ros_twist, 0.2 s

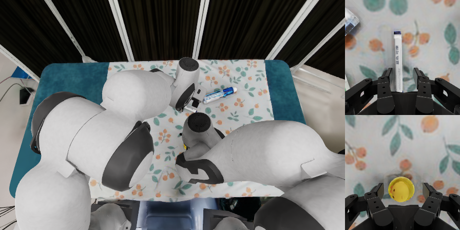R 346 -57 28, 0 0 -100, -100 4 0, 68. L 546 -10 28, -3 1 -100, -93 35 3, 38. Camera 154 2 881, 37 4 -93, 10 -99 0

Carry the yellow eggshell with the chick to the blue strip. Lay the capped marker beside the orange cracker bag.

right_twist: {linear: {x: 0.001, y: 0.001, z: 0.002}, angular: {x: 0.00, y: 0.00, z: 0.00}}
right_gripper: {position: 0.068}
left_twist: {linear: {x: -0.002, y: 0.001, z: 0.004}, angular: {x: 0.01, y: 0.02, z: -0.01}}
left_gripper: {position: 0.038}
